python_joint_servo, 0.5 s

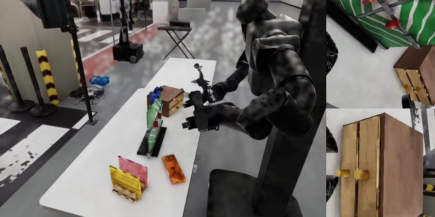R joints 13 -46 44 -113 -50 -9 -60, 352 -263 86, 79 -26 -56, -31 -95 -1, 32. L joints 3 78 -39 -135 47 19 0, 308 127 180, 42 -64 -64, -84 -54 0, 0. Camera 221 1039 797, 19 -85 -50, -98 -21 0
right.servo_j([0.221, -0.803, 0.765, -1.979, -0.875, -0.152, -1.054])
right.gripper.move(0.032)
left.servo_j([0.046, 1.361, -0.675, -2.352, 0.812, 0.326, 0.008])
left.gripper.move(0.000)

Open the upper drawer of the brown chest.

right.servo_j([0.239, -0.821, 0.743, -1.987, -0.904, -0.160, -1.070])
left.servo_j([0.048, 1.364, -0.675, -2.351, 0.812, 0.324, 0.008])
